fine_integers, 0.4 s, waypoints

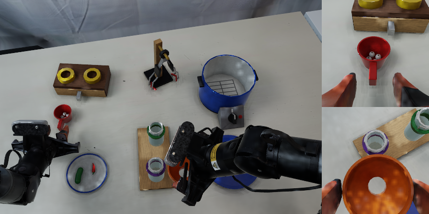R 182 -58 146, 27 36 -89, 80 -60 0, 75. L 387 240 48, 83 -22 -52, -25 -97 0, 40. Camera -9 39 743, 50 -11 -86, -21 -98 0
18162,-5764,14642,-25665,-12737,-6118,7542,38704,24021,4832,26092,-3306,14690,3977

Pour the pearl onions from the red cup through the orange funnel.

17916,-5814,14977,-25578,-12662,-6326,6224,38698,24026,4822,26098,-3308,14685,4000
